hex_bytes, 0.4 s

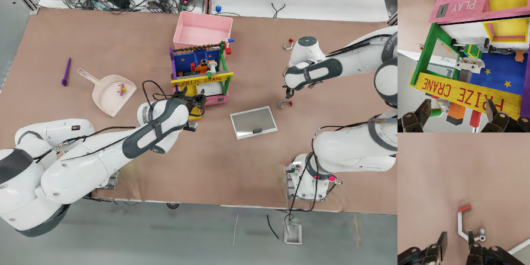R 487 1015 567, 15 98 -12, -22 -9 -97, 30. L -14 826 483, 37 34 86, -92 27 29, 75. Camera 1090, 1 95 32, 100 -1 0

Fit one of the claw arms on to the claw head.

8137F895181E7B280DA5B8008008008008008001A3
